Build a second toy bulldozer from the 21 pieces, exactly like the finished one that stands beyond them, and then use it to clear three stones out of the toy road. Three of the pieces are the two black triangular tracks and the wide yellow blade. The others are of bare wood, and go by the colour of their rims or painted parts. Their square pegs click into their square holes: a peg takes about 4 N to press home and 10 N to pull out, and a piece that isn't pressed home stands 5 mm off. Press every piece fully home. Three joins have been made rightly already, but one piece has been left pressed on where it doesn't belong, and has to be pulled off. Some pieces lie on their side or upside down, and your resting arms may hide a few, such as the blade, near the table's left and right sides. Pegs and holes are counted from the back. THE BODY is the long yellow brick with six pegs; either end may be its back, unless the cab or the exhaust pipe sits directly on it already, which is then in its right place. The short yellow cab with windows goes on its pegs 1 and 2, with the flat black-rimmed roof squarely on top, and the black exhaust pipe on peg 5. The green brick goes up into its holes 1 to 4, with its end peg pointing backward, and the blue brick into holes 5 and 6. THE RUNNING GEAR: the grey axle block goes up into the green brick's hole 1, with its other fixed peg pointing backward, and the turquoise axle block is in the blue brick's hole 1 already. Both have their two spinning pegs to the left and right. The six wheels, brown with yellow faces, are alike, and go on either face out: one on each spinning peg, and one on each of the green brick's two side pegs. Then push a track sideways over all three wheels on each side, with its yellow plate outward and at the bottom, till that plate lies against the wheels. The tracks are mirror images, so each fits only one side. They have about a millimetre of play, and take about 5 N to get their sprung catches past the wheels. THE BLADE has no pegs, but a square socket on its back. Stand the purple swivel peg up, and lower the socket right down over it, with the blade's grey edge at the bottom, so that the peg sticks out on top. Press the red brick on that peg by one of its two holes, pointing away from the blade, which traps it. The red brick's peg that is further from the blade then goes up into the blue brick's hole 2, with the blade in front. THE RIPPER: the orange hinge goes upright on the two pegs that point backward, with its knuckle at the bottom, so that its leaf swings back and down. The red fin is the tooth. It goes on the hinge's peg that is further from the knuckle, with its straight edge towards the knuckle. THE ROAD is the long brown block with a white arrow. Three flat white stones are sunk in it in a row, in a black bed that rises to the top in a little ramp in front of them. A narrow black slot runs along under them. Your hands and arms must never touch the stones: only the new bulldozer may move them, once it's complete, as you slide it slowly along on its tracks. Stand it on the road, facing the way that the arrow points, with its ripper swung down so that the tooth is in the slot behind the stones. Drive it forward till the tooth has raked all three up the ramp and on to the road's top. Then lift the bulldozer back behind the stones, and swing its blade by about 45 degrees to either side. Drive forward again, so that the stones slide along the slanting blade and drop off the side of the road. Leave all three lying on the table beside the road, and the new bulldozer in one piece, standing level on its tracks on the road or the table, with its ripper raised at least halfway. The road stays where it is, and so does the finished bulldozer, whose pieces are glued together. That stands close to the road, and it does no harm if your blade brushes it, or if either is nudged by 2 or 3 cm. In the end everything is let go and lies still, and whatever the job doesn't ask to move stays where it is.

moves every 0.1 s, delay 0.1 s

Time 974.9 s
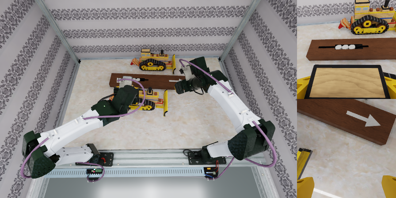C560 R548661364482587547593500536077 L472651358502548588600505495063

L519489539503502494490
L519489542503503494490
L518490538503503494490
L516491541504503495490
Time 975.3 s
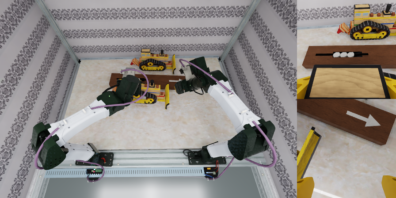C560 R548661364482587547593500536077 L474650367501548587600505497063

L514492543504504495490
L515492538504504495490
L513492542505504494490
L512492545506504494490
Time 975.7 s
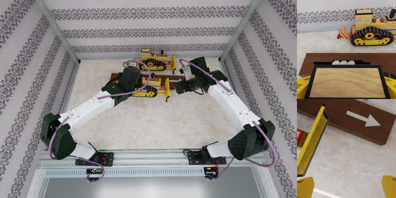C560 R548661364482587547593500536077 L474650378499549587600505498063

L513491539506504494490
R496500497504499500516 L510492543506504494490
R493499494507498501516 L509492546506504494490
R494499495508499501509 L510492540506505494490
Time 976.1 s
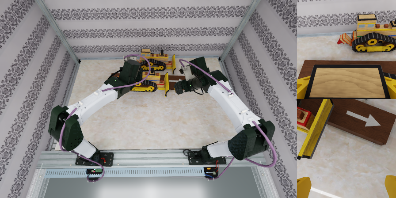C560 R548662364482587547593499536088 L474651388499549587600505499063

R489493495514498502500 L507494543507505494490
R485490498519498503500 L505496545507505495490
R487491499517499503500 L507494539507505495490
R482493510520499505500 L506501539508505494490
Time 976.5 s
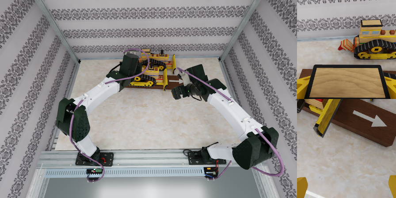C560 R544665359479582554591497541092 L472653400498549587600506500063

R477497521522500506500 L505506537508505494490
R471502524524499507500 L508513530507506494490
R467500527525499508500 L510518523507506494490
R468494527526500510500 L512509515507506494490
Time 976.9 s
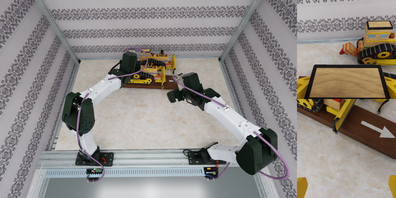C560 R537670361473572564589493544092 L470659407497549587600506500063

R468492526526501512500 L512502510507506494490
R469494521525501512500 L511501509506506494490
R471495516524501513500 L510502508505505495490
R473492510524501514500 L509504507504505495490
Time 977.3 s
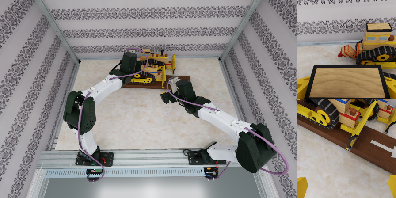C560 R527673365466557575588492546092 L471658408499546589600504499063

R475488507524501515500 L509505506504505496490
R475485507523501516500 L509505506504505496490
R474484509523501517500 L509506506504505496490
R473485514521501516500 L509506506504505496490
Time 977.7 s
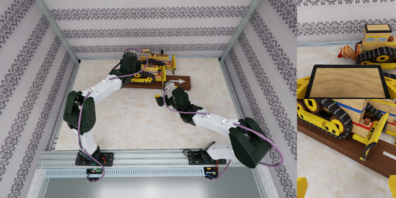C560 R520676364459540582588493547092 L471658408499546589600504499063

R473487516518501515500 L508506506503505496490
R478485515516502514500 L508506506503505496490
R482484512514502513500 L508506506503505496490
R485484510513502513500 L508506506503505496490
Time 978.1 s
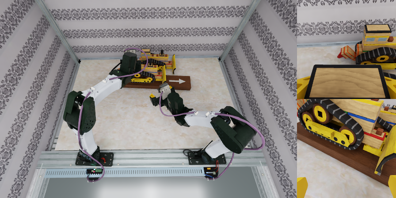C560 R512679368455528585588494548092 L471658408499546589600504499063

R486486509511502511500 L508506506503505496490
R488488507509501510500 L508506506503504496490
R490486506508501509500 L508505506503504496490
R491485506508501509500 L506502505503503496490
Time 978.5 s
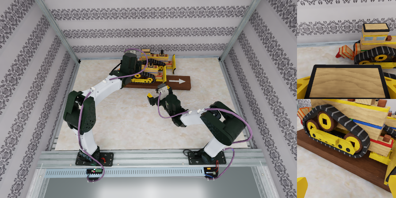C560 R510680369454522586588496548092 L472660408501546589600503497063

R490487506508501509500 L504498505504502497490
R489490505507501509500 L504496505504501497490
R489490505507501508500 L503495505505501497490
R491486505506502508500 L503495505505501497490
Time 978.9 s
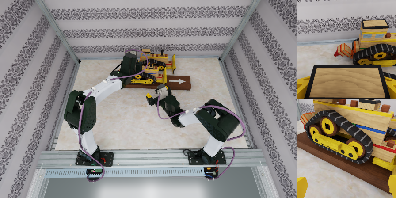C560 R508682370453518586588497548092 L472661408502547588600503496063

R494483505506502507500 L503495505504501497490
R496483505505502507500 L503495505504501497490
R496486504504502506500 L503495505504501497490
R496487504504501505500 L503495505504501497490
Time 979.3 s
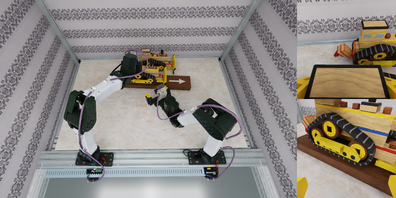C560 R507681370453516587588498548092 L472661408502546589600503496063

R496488504504501505500 L503495505504501497490
R496488503504501505500 L503495505504501497490
R496488503504501505500 L503496505504501497490
R496488503504501505500 L502497503503501498490
